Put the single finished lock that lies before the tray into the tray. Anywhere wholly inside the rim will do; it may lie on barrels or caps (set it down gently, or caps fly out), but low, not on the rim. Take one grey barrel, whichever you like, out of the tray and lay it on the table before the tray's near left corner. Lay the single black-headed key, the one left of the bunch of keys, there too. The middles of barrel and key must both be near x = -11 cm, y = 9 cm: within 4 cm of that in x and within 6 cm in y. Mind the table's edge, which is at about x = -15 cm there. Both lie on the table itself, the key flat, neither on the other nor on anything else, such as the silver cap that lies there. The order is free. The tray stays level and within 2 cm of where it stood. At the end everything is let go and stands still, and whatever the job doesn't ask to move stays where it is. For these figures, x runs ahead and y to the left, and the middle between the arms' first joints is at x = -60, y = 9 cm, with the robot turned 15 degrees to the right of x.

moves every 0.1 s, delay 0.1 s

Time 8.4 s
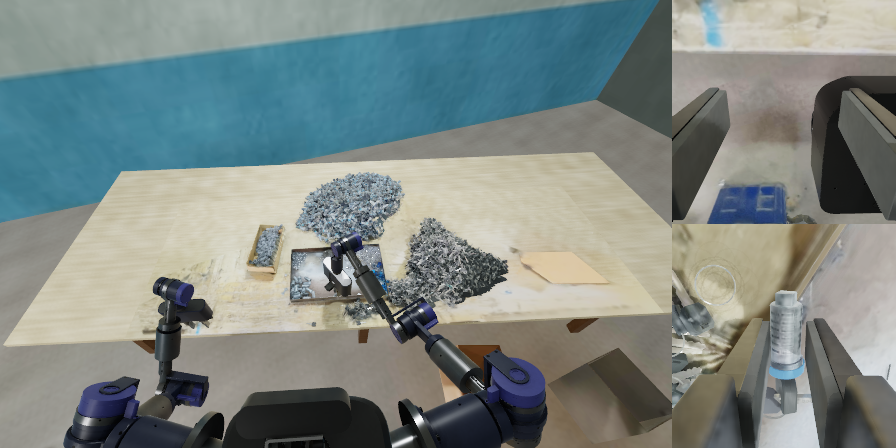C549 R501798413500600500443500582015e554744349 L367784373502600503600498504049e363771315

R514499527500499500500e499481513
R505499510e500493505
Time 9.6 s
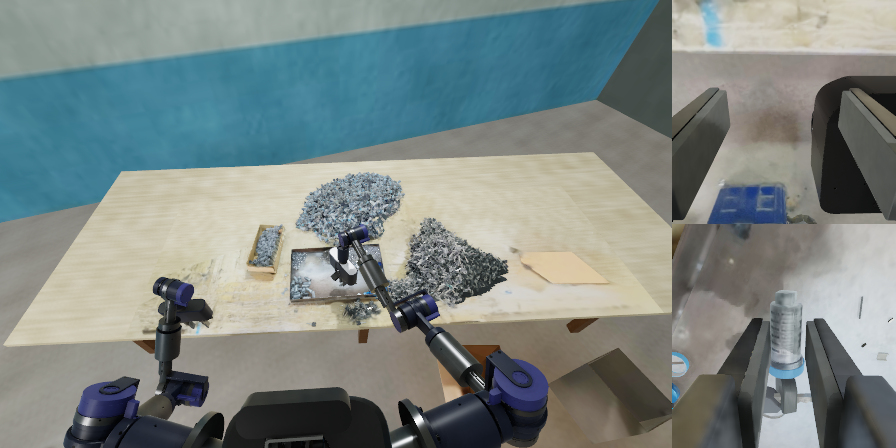C549 R508802428500600501443499582015e554736354 L367784373502600503600498504049e363771315

R500511499
R500510499
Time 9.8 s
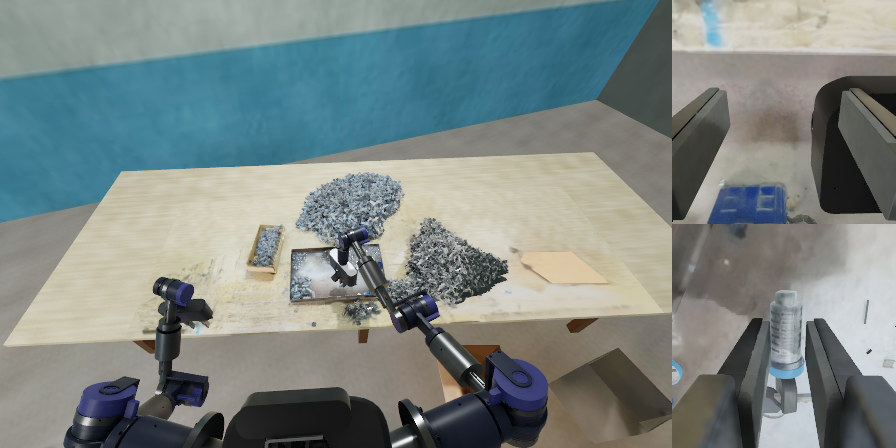C549 R508804428500600501443499582015e554737354 L367784373502600503600498504049e363771315

R500506500
R500505501
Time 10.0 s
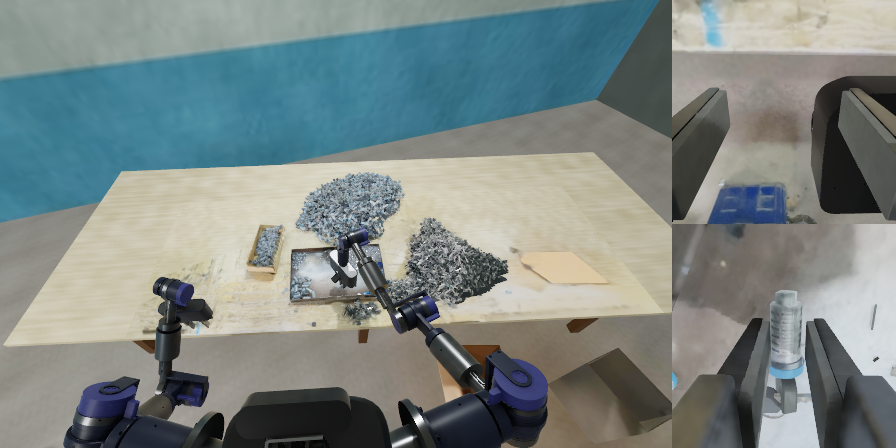C549 R508806427500600501443499582015e554737354 L367784373502600503600498504049e363771315

R500507500
R500504500
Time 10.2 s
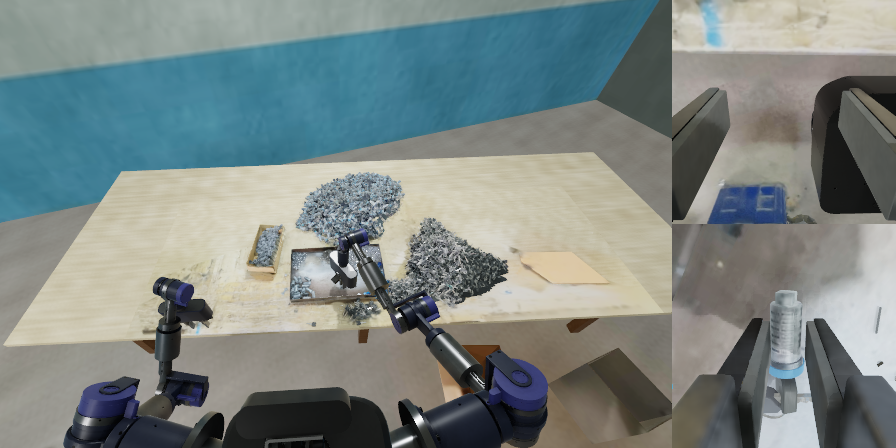C549 R508807428500600501443499582015e554737354 L367784373502600503600498504049e363771315

R500503500
R500503500
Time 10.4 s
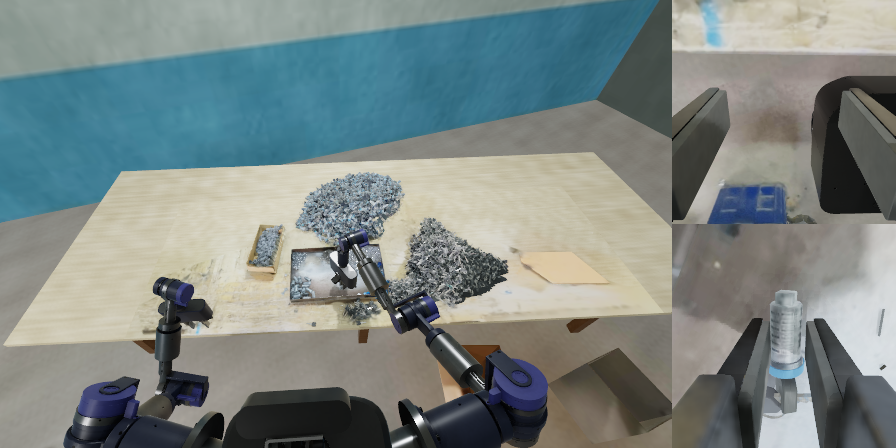C549 R508808428500600501443499582015e554737354 L367784373502600503600498504049e363771315

R500502500500500500514
R500501500500500500513
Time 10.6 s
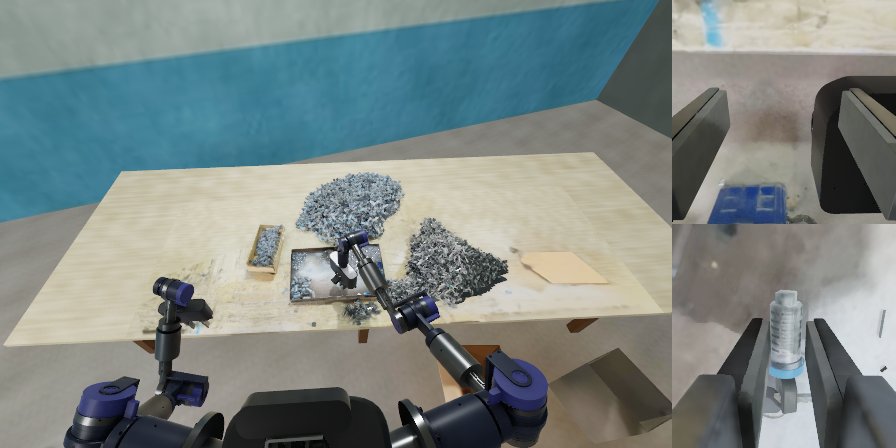C549 R508809428500600501443499582020e554737354 L367784373502600503600498504049e363771315

hold
hold
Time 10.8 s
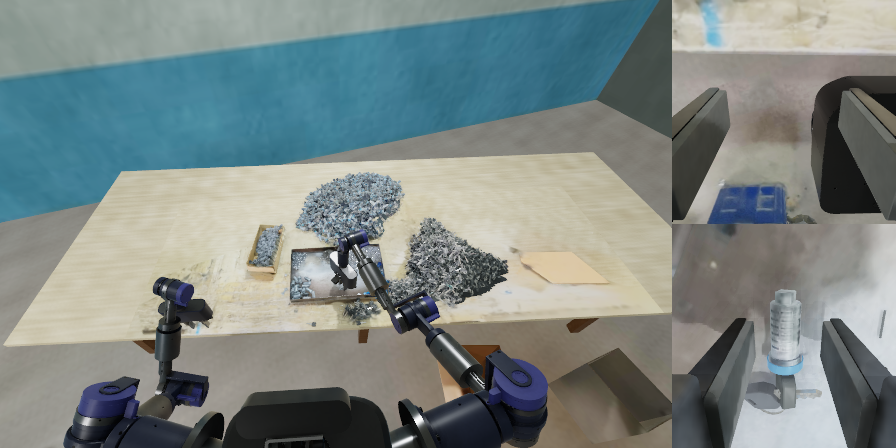C549 R508809428500600501443499582029e554737354 L367784373502600503600498504049e363771315

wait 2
R500494500
R500488500
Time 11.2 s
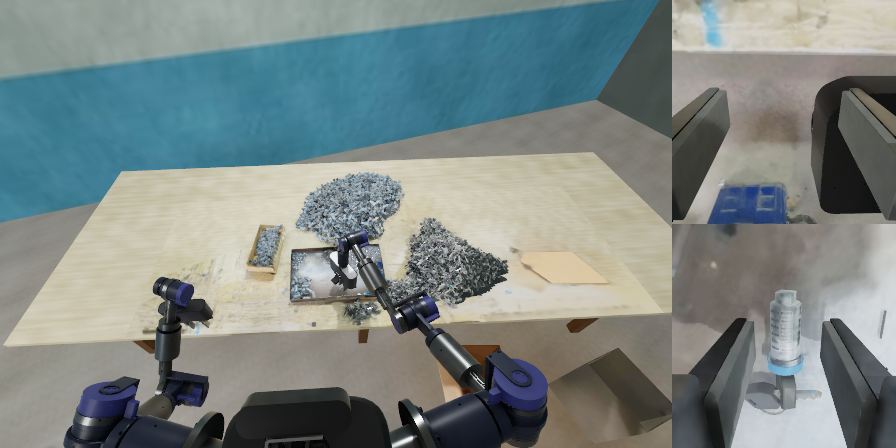C549 R508809427500600501443499582029e554737354 L367784373502600503600498504049e363771315

R500486500
R500486500
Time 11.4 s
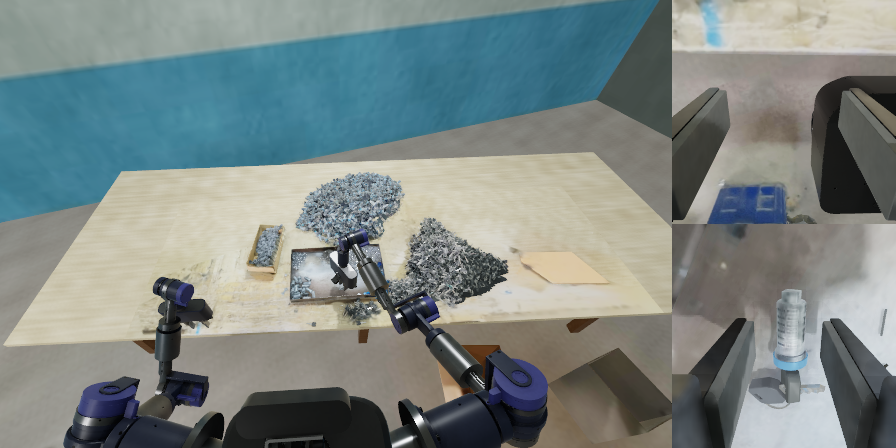C549 R508807427500600500443500582029e554737354 L367784373502600503600498504049e363771315

R500490500
R500496500e495499498
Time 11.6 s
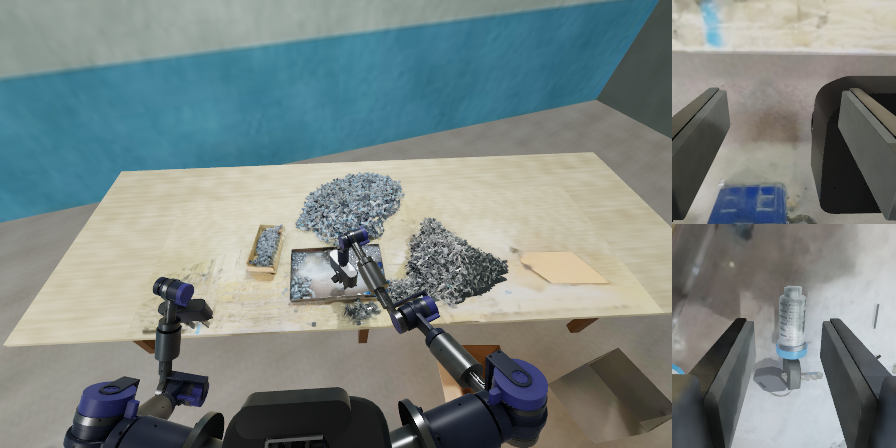C549 R508804427500600500443500582029e554737354 L367784373502600503600498504049e363771315

Re495499498
hold
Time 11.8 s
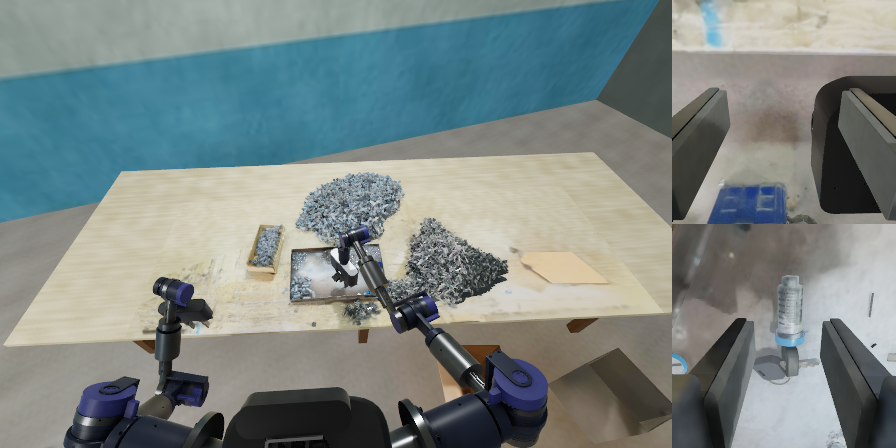C549 R509803428500600501443499582029e554737354 L367784373502600503600498504049e363771315

hold
hold
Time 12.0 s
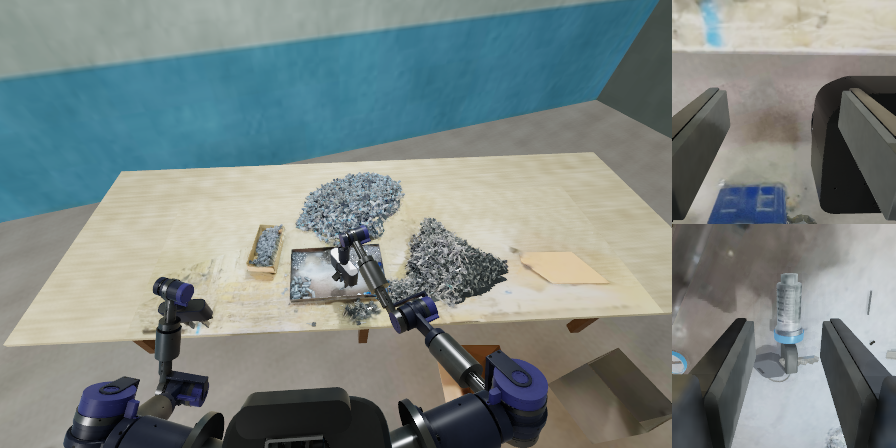C549 R509803428500600501443499582029e554736354 L367784373502600503600498504049e363771315

R507494503e502500501
R527481508e508502502
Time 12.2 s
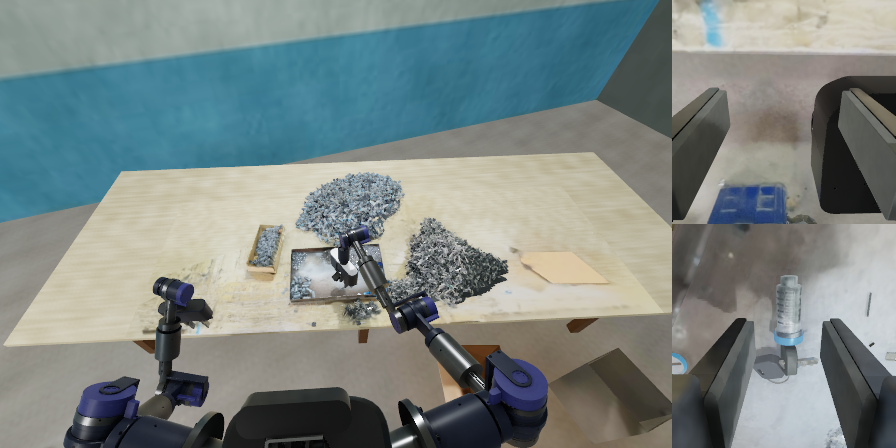C549 R509802428500600501443499582029e554736354 L367784373502600503600498504049e363771315

R550469511500499500500e515506503
R564464511e519507503
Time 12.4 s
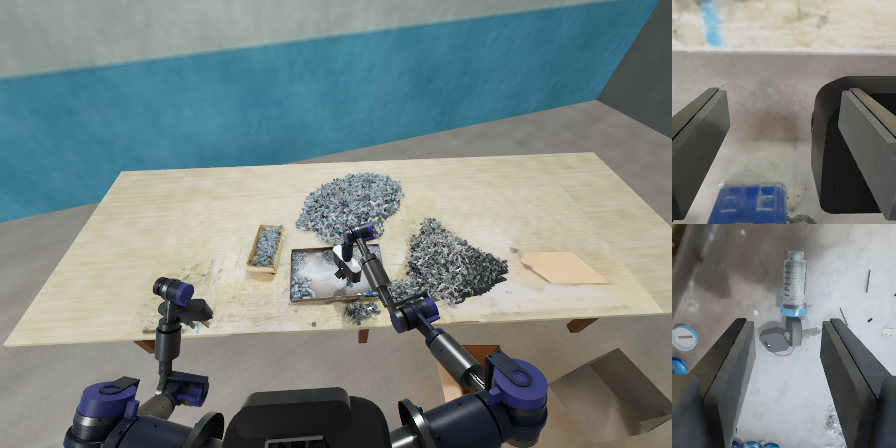C549 R515797429499600501442499581029e555737354 L367784373502600503600498504049e363771315

R563468506500502500500e519507502
R543479502e513505501
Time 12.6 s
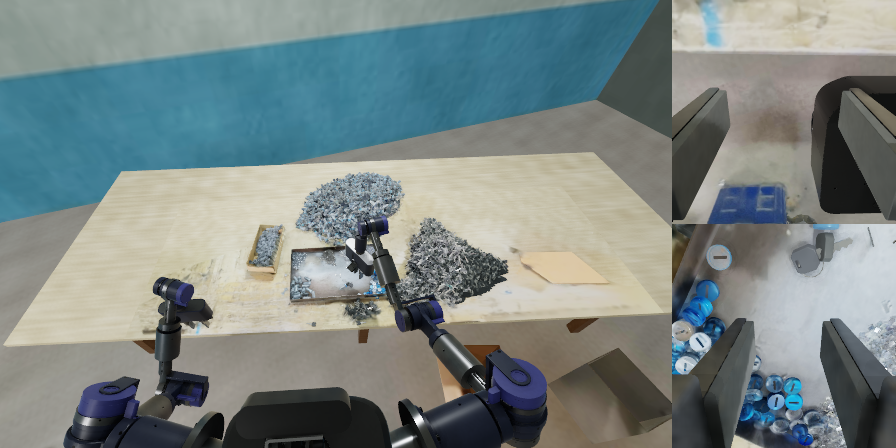C549 R525791432499600501441499581029e558738355 L367784373502600503600498504049e363771315

R519492500e505502500
R504499500
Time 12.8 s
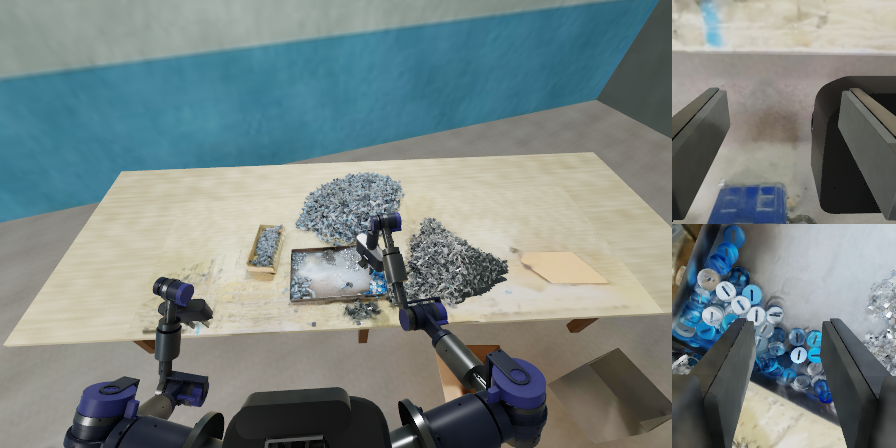C549 R537785433500600501443499582029e562739356 L367784373502600503600498504049e363771315

hold
hold
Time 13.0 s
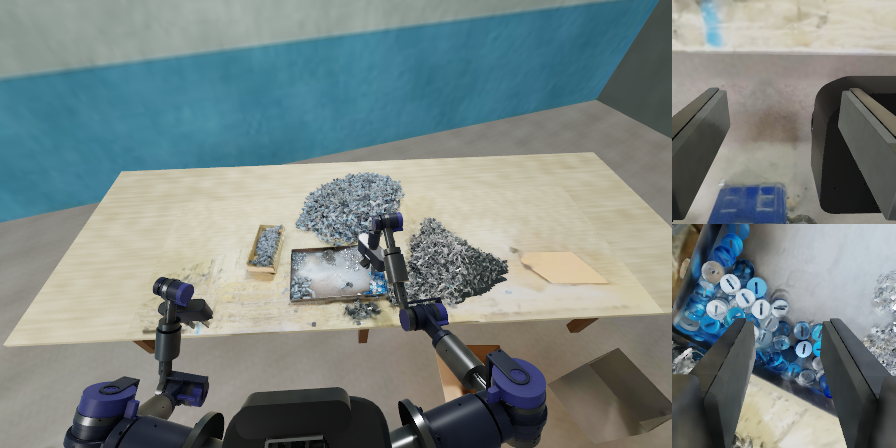C549 R538785433500600501443499582029e562739356 L367784373502600503600498504049e363771315

hold
L503500503500501499500e502499503
L512502512500503499500e505497507
L525505522500505498500e510495511
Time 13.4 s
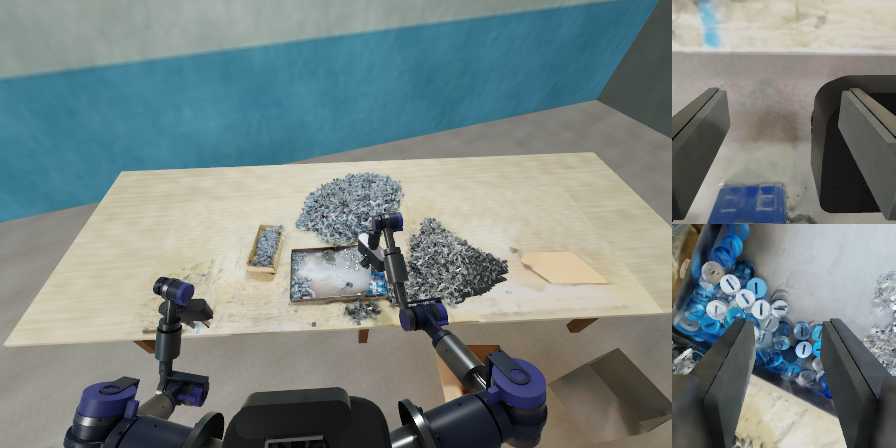C549 R538785433500600501443499582029e562739356 L368785373502600503600498504049e363771315

L538507532501507497500e515493516
L548509539502509497500e520491519
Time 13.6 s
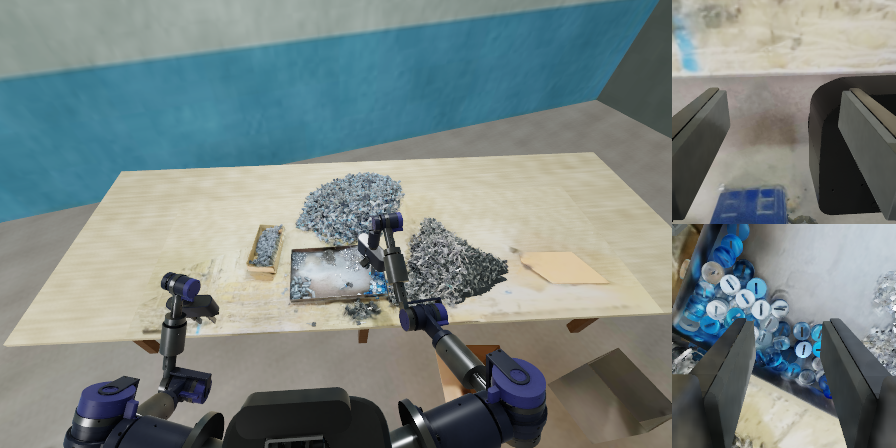C549 R538785433500600501443499582029e562739356 L375786380504600503600496499049e366770318

L558510544502511497500e524488522
L567509546503511496500e527485526
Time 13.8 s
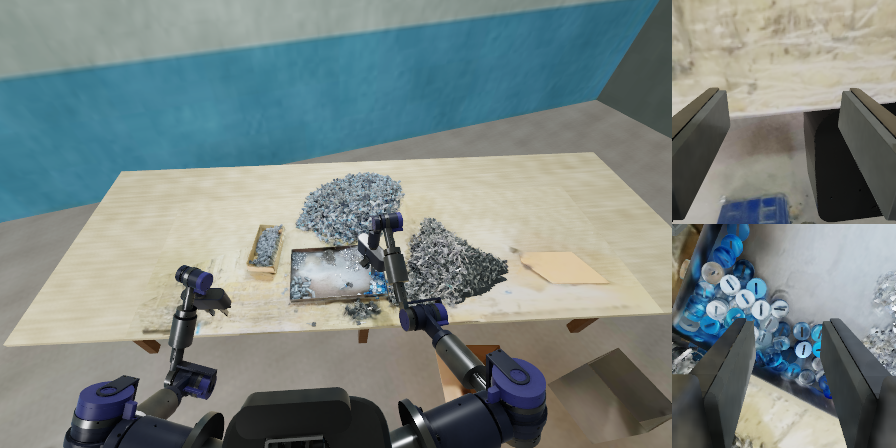C549 R538785433500600501443499582029e562739356 L385789389507600504599493492049e370768323

L574509547503512496500e529482527
L578509546503513497500e531478528
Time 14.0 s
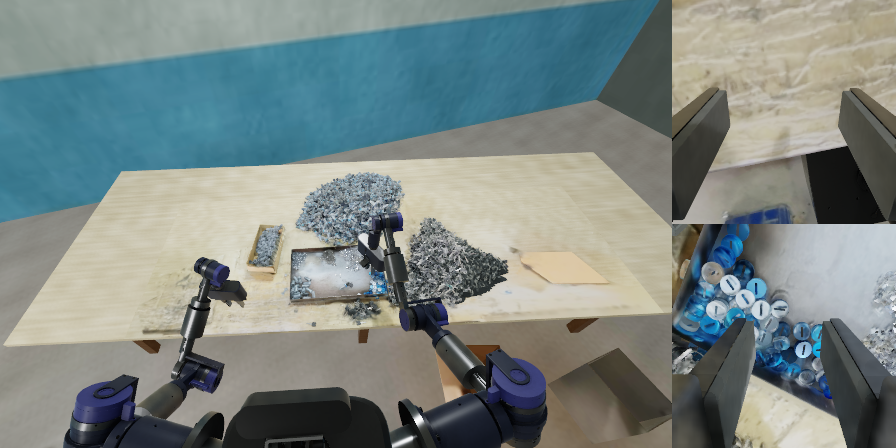C549 R538785433500600501443499582029e562739356 L400791400510599505598491483049e376764329

L579508543504512498500e532475527
L578507540505511498500e532473526
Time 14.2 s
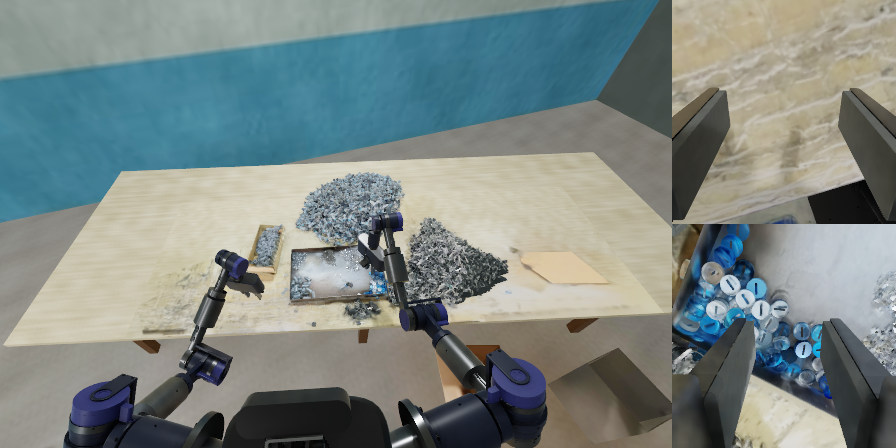C549 R538785433500600501443499582029e562739356 L412793408512599506596490476049e381761333

L574507537505511499500e532471524
L567506534505510500500e532469522
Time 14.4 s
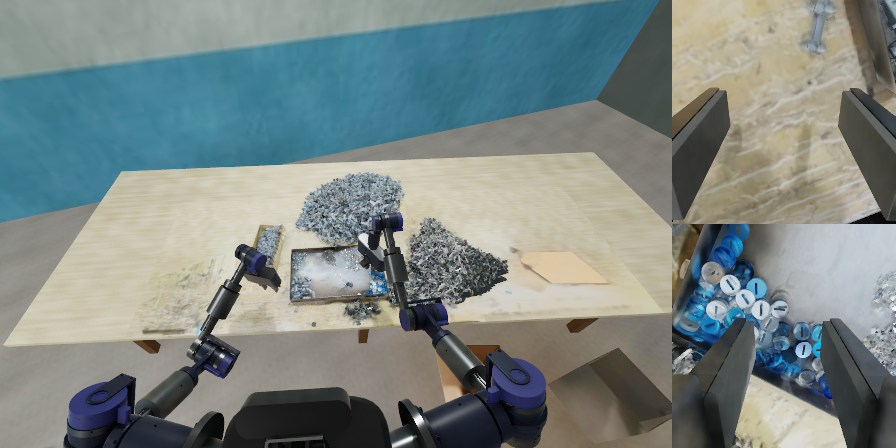C549 R538785433500600501443499582029e562739356 L429795417514599508594489467049e387755339

L560503531506508501500e531469519
L552503528506507501500e529469516
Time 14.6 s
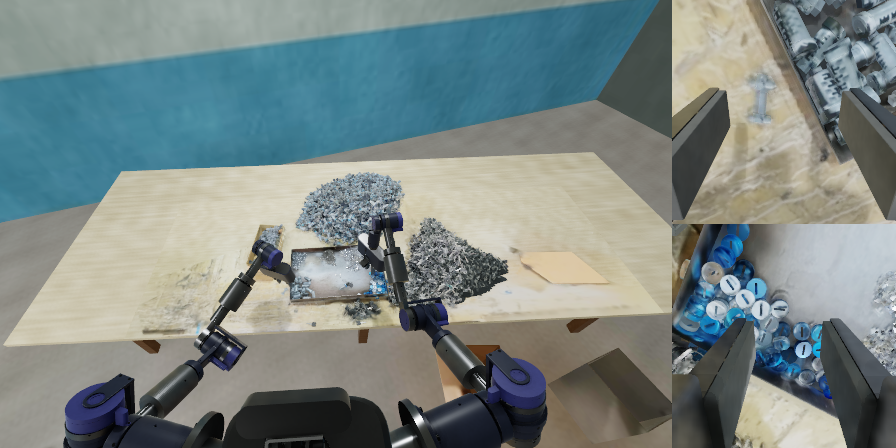C549 R538785433500600501443499582029e562739356 L443796425515598511591491460049e394749344

L543501527506506501500e525471514
L535498525506504501500e523473511
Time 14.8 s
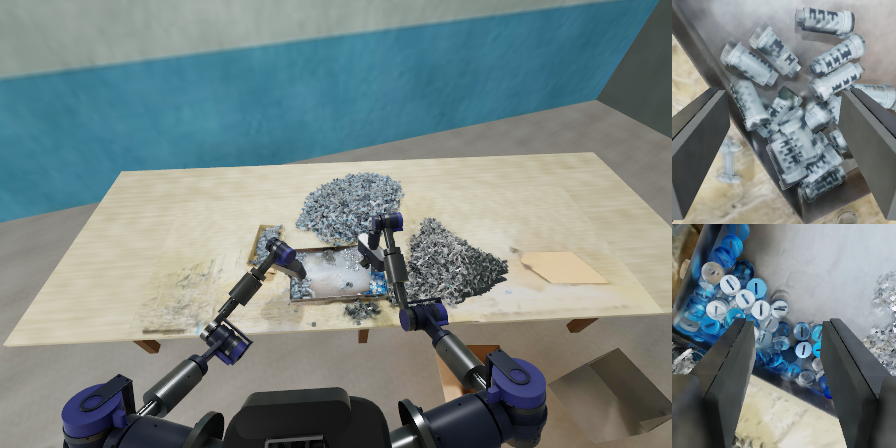C549 R538785433500600501443499582029e562739356 L456797434514598515588494454049e401741349

L526497521506503502500e520476508
L519497518505503502500e515481506
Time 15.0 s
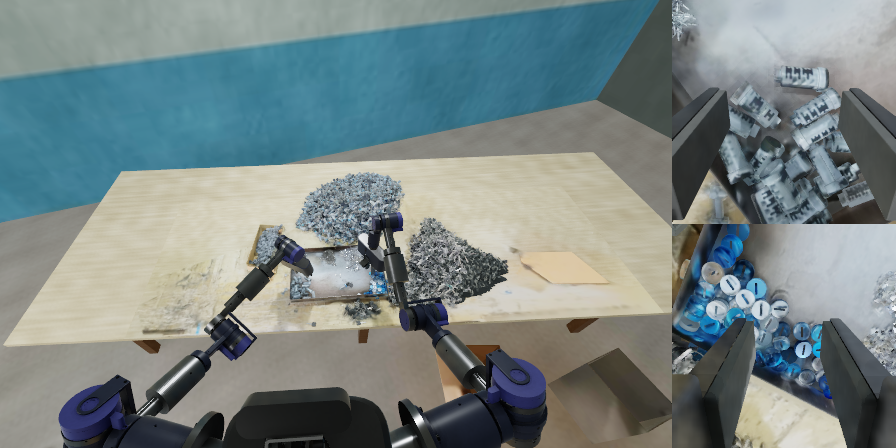C549 R538785433500600501443499582029e562739356 L463797439513597519587498451049e406735351

L513497513504502501500e511486504
L507497507e506493502
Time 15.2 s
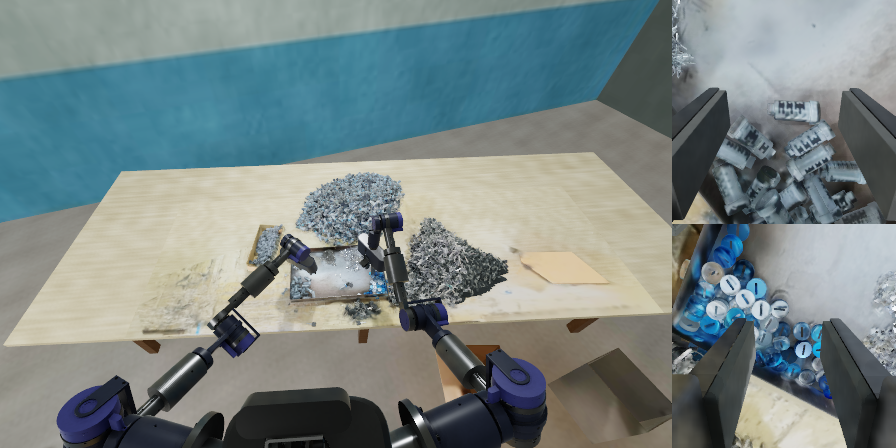C549 R538785433500600501443499582029e562739356 L466797442512597521586500450049e409732353

L503499503e502497501
hold
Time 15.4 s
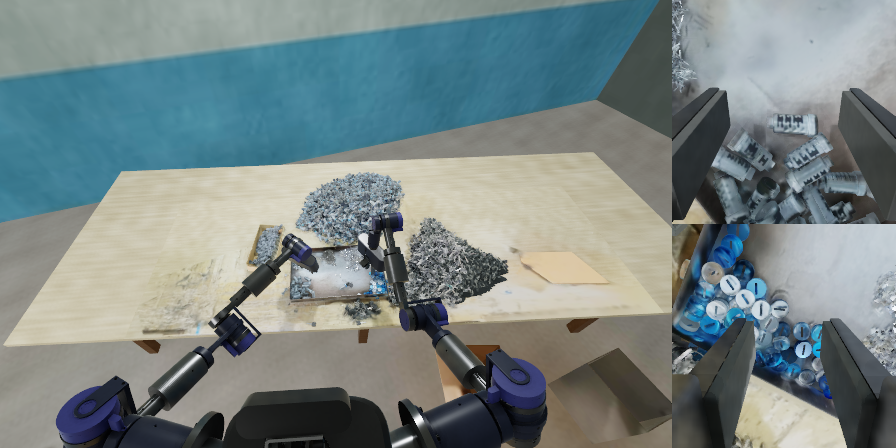C549 R538785433500600501443499582029e562739356 L467797444512597523586501449049e410730353

hold
hold
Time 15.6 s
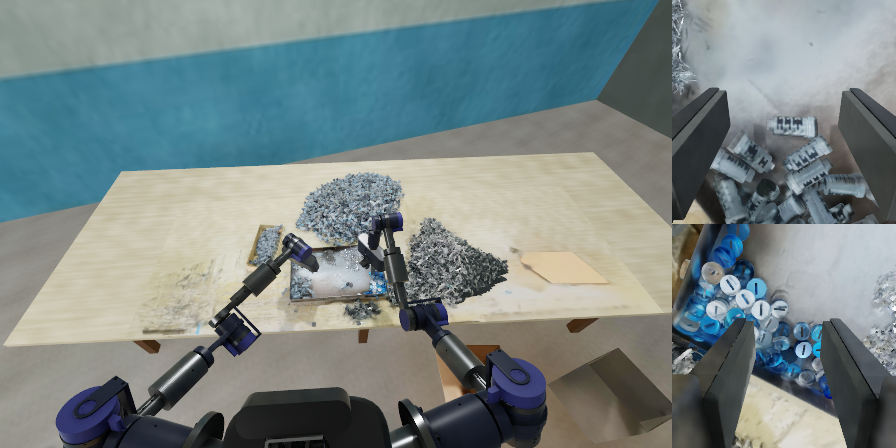C549 R538785433500600501443499582029e562739356 L467796444512597523586501449049e410729353

hold
L501509500e501502498
L503525500e504505495
L503527499e504506495
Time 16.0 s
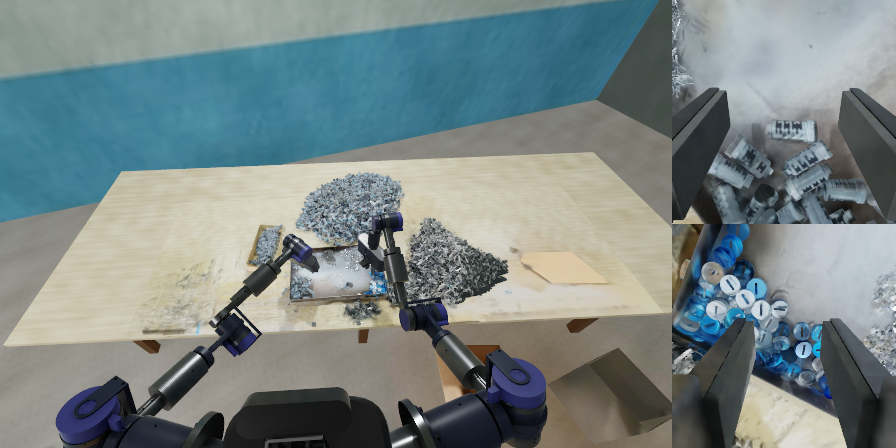C549 R538785433500600501443499582029e562739356 L468799445513596523586501449049e411730353

L502513499e501505497
L500503500
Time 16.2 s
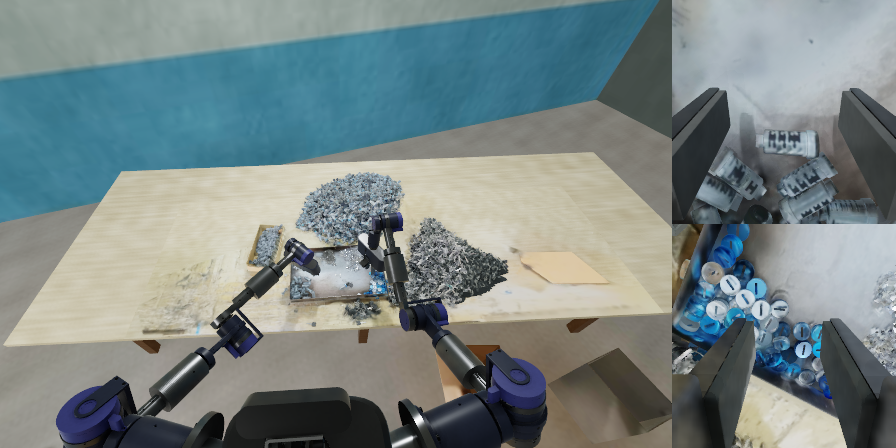C549 R538785433500600501443499582029e562739356 L469804444512596523586501449049e412730352

hold
hold
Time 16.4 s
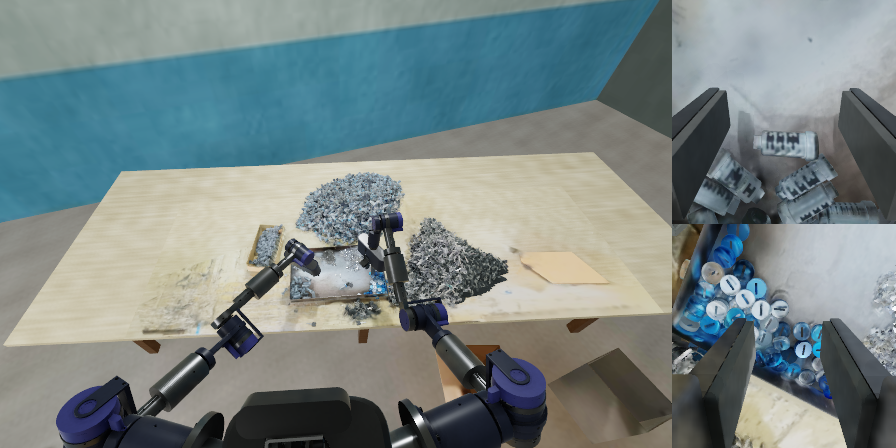C549 R538785433500600501443499582029e562739356 L469804444512596523586501449049e412730352

hold
L499503499
L499505497
L499507497
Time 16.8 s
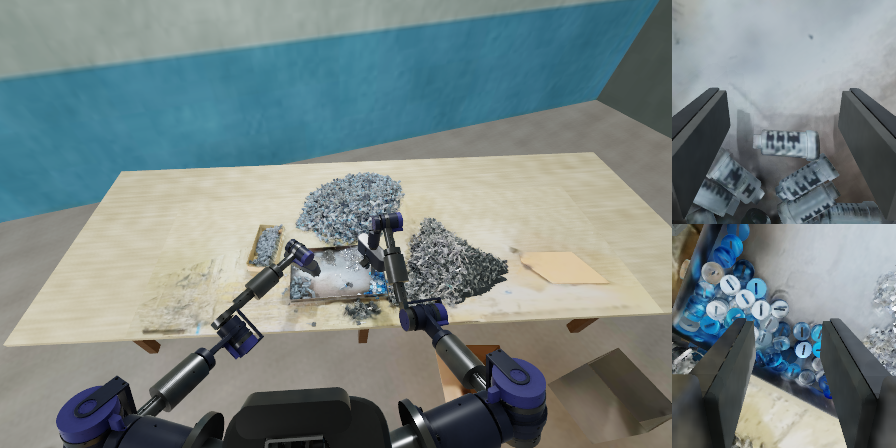C549 R538785433500600501443499582029e562739356 L469805444512597523586501449049e412731352

L499507499
L500507500
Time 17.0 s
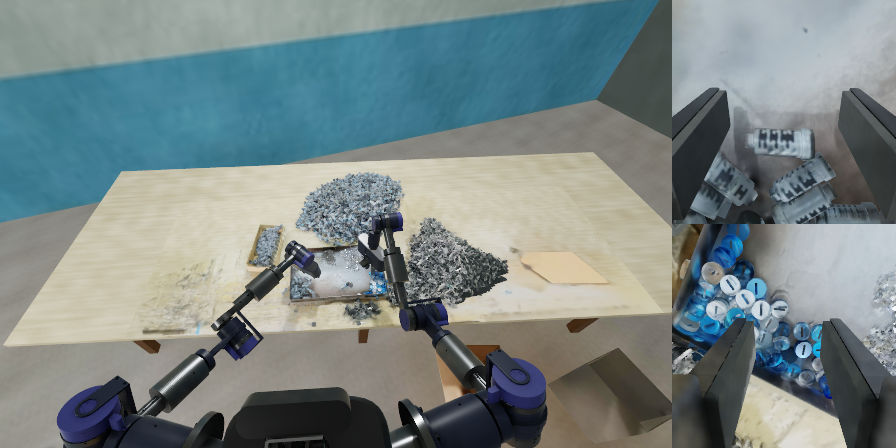C549 R538785433500600501443499582029e562739356 L469806443513596523586501449049e412732351

L500507500
L499506499e497498502
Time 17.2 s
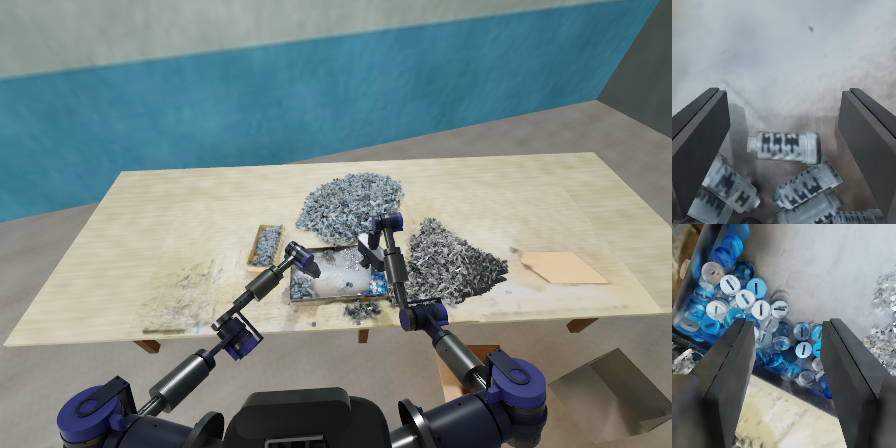C549 R538785433500600501443499582029e562739356 L468808443513596523586501449049e412732351

L498505498e494500502
L496503496
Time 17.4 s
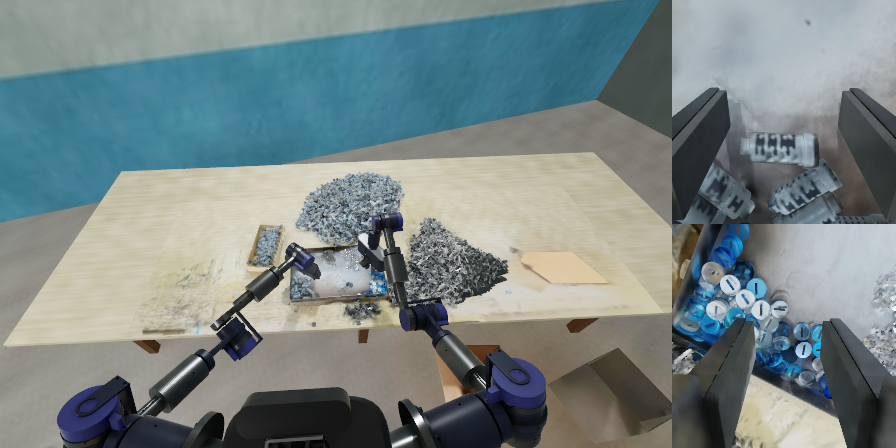C549 R538785433500600501443499582029e562739356 L468809443512597523586501449049e411732351

L496502493
L497502495500500500495
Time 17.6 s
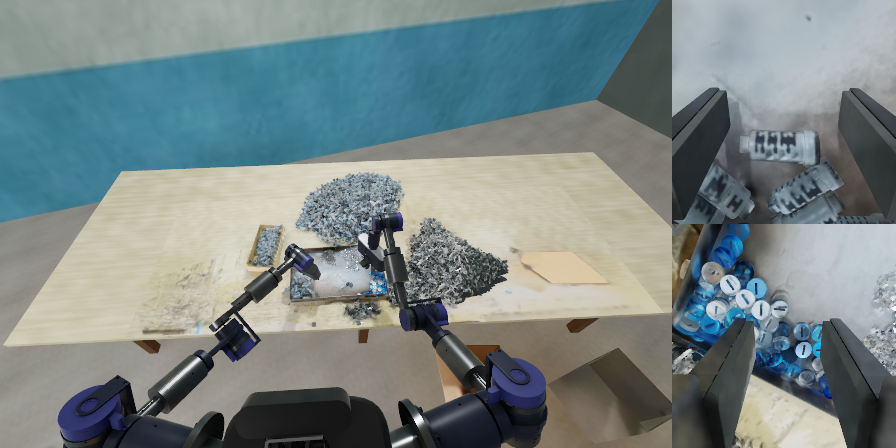C549 R538785433500600501443499582029e562739356 L468809443513596524586501449049e410733351

L498501499500500501495
L500500500500500500493
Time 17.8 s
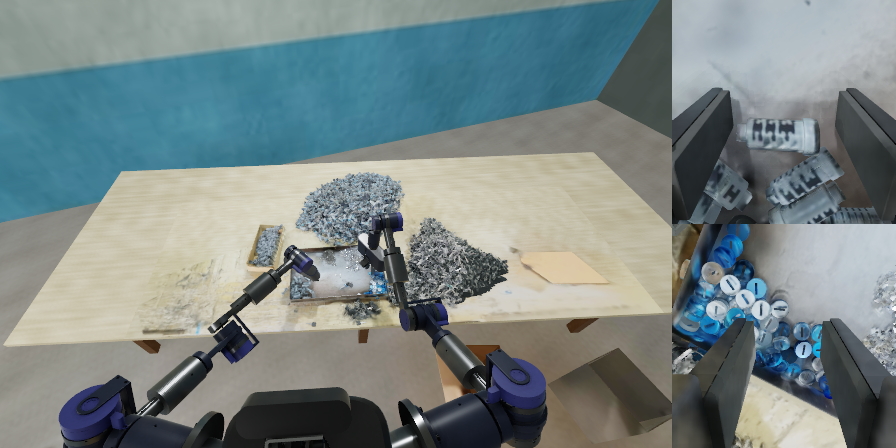C549 R538785433500600501443499582029e562739356 L468810441513596524586501449046e408735350

L501500500500500500493
L499500500500500500493
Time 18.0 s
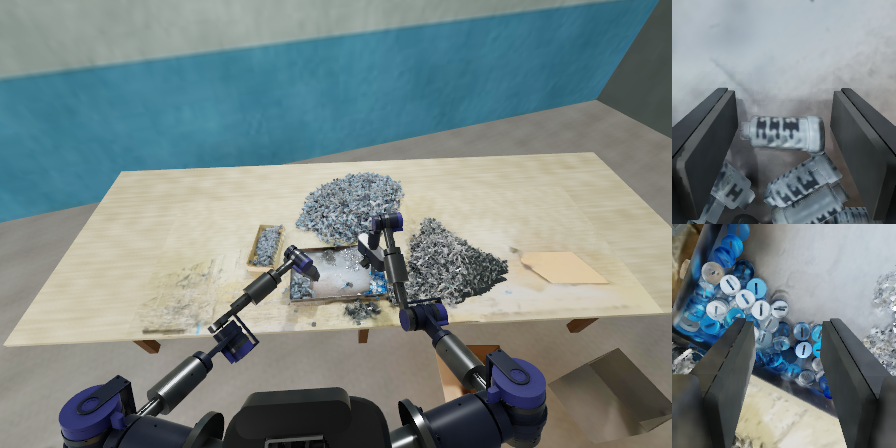C549 R538785433500600501443499582029e562739356 L467810441512596523586501449042e408735350

L500500500500500500493
L500501500499500500493
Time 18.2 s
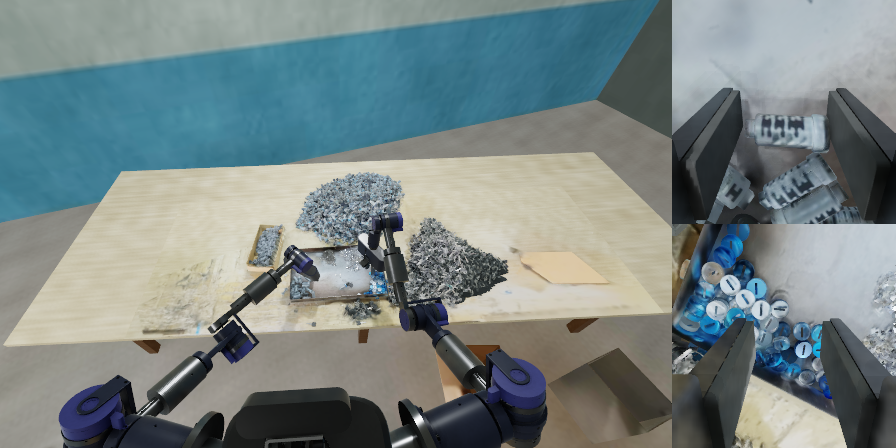C549 R538785433500600501443499582029e562739356 L468810441513596524586501448037e408735350

L500500500500500500495
L500499501500500500495
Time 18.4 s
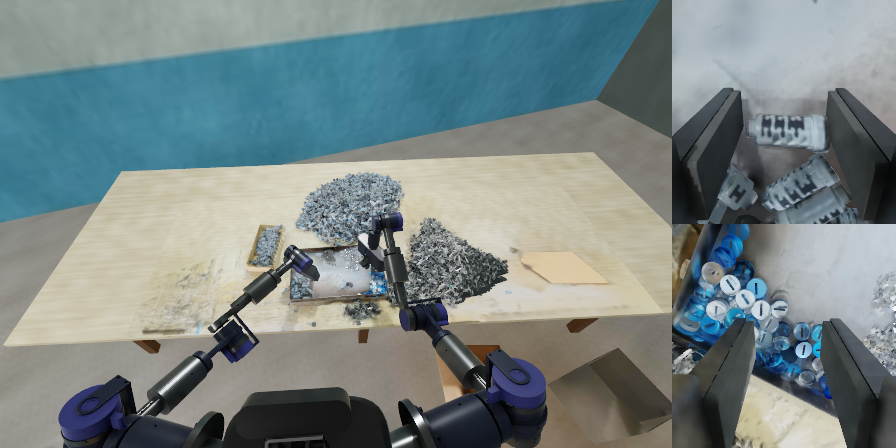C549 R538785433500600501443499582029e562739356 L467810441512596523586501449037e408734351

L500494500500500500507
L501488499
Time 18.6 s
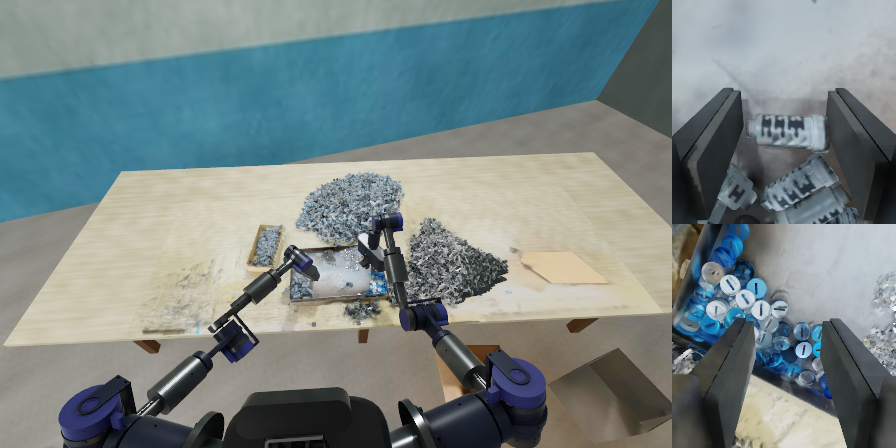C549 R538785433500600501443499582029e562739356 L467810441512596523586501449037e408734351

L499487500
L499486501e493494507
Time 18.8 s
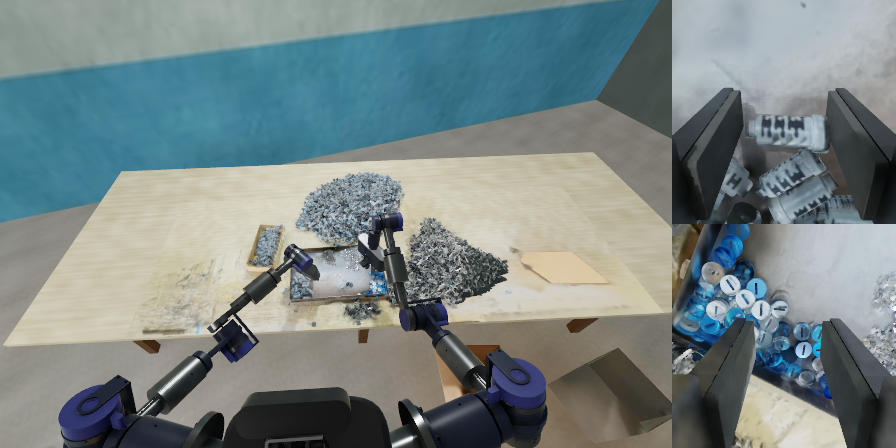C549 R538785433500600501443499582029e562739356 L468807441512596523586501448037e408734351

L500488501e493493507
L499489501
